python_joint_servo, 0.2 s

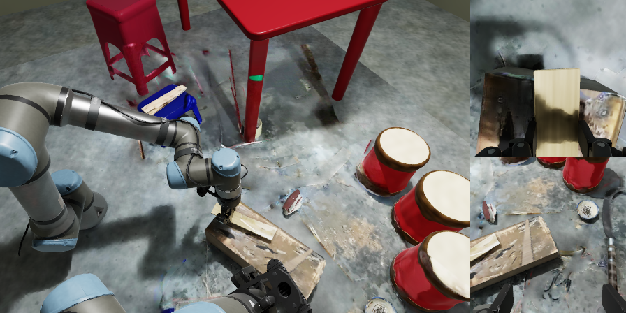R joints -72 -54 -111 -77 83 15, 378 -358 433, 51 2 -86, 2 -100 -1, 88. L joints -112 -103 -107 -59 89 -147, 451 -23 123, 0 0 -100, 82 58 0, 44. Camera 260 -400 1034, 29 51 -81, 87 -49 0
right.servo_j([-1.259, -0.943, -1.932, -1.344, 1.451, 0.263])
right.gripper.move(0.088)
left.servo_j([-1.952, -1.802, -1.859, -1.036, 1.547, -2.570])
left.gripper.move(0.044)

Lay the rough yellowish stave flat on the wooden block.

left.servo_j([-1.952, -1.806, -1.865, -1.027, 1.547, -2.570])
left.gripper.move(0.003)
